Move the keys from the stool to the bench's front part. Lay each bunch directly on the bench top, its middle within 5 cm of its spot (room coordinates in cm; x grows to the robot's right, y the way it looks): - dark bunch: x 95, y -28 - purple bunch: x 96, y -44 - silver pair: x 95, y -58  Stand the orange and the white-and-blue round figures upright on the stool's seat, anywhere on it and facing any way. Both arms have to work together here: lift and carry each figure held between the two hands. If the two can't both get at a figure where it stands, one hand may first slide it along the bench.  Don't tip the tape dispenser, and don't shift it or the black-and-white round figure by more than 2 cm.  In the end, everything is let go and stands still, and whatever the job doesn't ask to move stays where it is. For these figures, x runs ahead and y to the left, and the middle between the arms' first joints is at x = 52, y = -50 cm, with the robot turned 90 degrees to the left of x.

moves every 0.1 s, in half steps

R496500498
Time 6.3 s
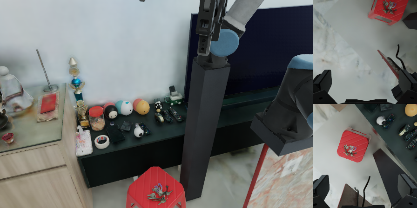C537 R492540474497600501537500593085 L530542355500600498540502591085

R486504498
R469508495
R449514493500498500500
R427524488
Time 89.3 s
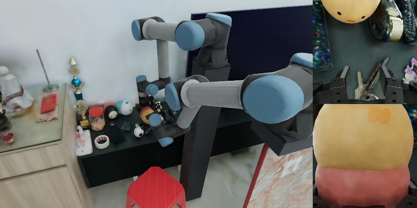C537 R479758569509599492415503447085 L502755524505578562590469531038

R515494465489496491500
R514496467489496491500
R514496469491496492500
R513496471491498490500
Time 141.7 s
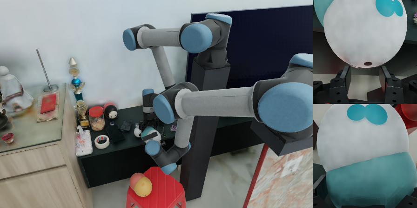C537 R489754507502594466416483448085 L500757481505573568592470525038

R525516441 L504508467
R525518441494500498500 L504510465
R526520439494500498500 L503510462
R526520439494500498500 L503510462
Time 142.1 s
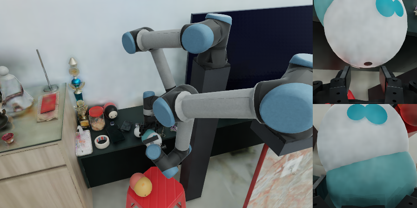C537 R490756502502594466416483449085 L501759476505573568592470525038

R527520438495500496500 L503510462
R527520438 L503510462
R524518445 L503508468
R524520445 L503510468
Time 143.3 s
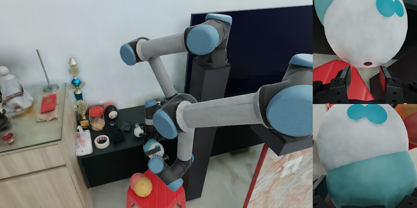C537 R494763487503594465416483449085 L505766461505573568592470525038

R523522451 L501514472
R524524449 L502516470
R525526448 L502518470
R525528448 L503520468
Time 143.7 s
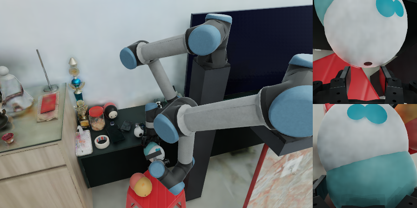C537 R495766482503594465416483449085 L506769457505573568592471525038

R525528448 L503520468
R526528446 L504520467
R525524452 L503516473
R524526454 L502518475
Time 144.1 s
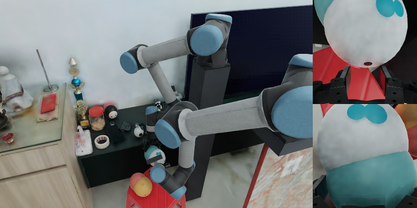C537 R496769478503594465416483449085 L507772452505573568592471525038

R524528456 L501520477
R524530454 L502522475
R524532454 L502524475
R524534454 L501526472
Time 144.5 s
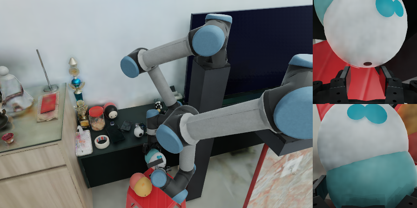C537 R497772474503594465416483449085 L508776448505573568592471525038

R526536455 L501526472
R526536455 L501528472
R525530458 L501522478
R522534464 L499526482
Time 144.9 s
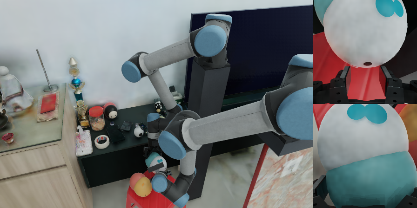C537 R498776470502594465416483449085 L509780444505573568592470525038

R522536468 L497528486
R522542470 L498532490
R521544472 L498536490
R521546472 L498538490
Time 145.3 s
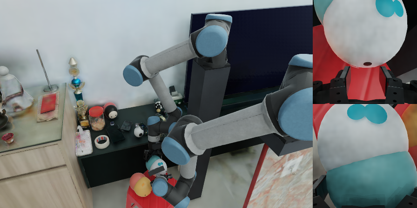C537 R499781468502594465416483449085 L509784442505573568592471525038

R521548472 L497540492
R523548473 L497540492
R521538476 L496530494
R520534480 L494526498
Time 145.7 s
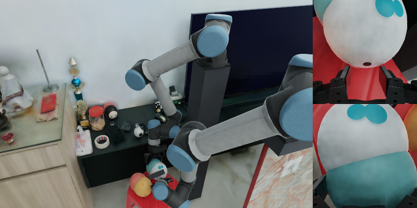C537 R499786466502594465416483449085 L510789440505573568592471525038

R521532483 L493522501
R519530486 L492520503
R519526486 L493518506
R518522488 L492512508
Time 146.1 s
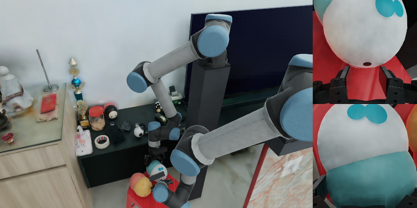C537 R499789465502594465416483449085 L510793440505573568592470525038

R518516488 L492506508
R515510491 L496504505
R509506495 L500504500
R506504496 L504504495
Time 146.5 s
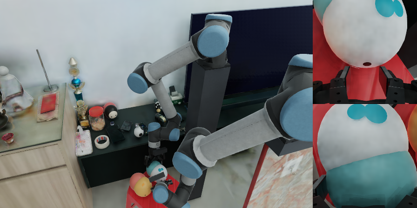C537 R499790465503594465416483449085 L510794440505573568592471525038

R504502500 L507504490
R501498503 L511502481
R499494506 L513502471
R497492507 L516502468
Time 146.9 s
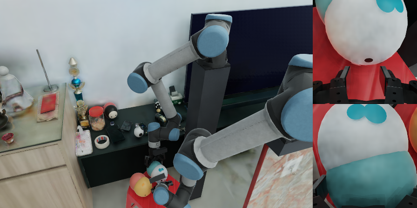C537 R500791465504593464416484449085 L511794438504572569593471524038

R495468507 L517476460
R496444505 L519450456
R494414504 L513410464503500499524
R495392502 L511380474503500499524
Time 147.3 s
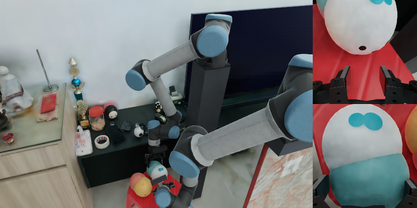C537 R500785466504593464416484449085 L513790433505572569593471524038

R495378502 L506356485502500501540
R495368502 L503342493500500500540
R495396502 L502374496500500500537
R495428502 L502412496500500500524
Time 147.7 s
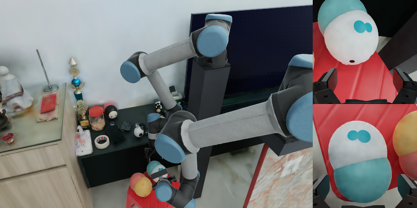C537 R500771466504593464416484449085 L513773432505572569592471524074

R495458502 L501448498500500500514
R495478502 L501474498500500500507
R495488502 L501486498
R494492504 L501494498
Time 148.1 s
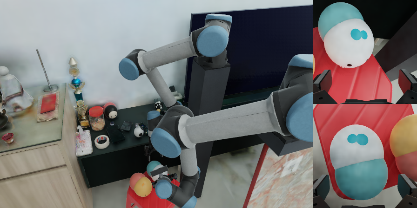C537 R500768466504593464416484449085 L513769432505572569592471524085

R495496502
R495498502
hold
hold
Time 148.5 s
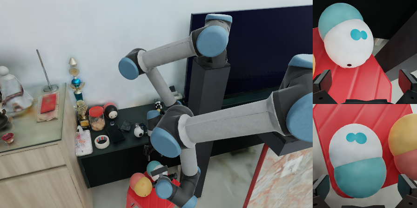C537 R499767466504593464416484449085 L513768432505572569592471524085

hold
hold
hold
hold
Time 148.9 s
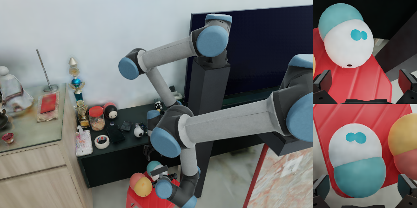C537 R499767466504593464416484449085 L513768432505572569593471524085

hold
hold
hold
hold
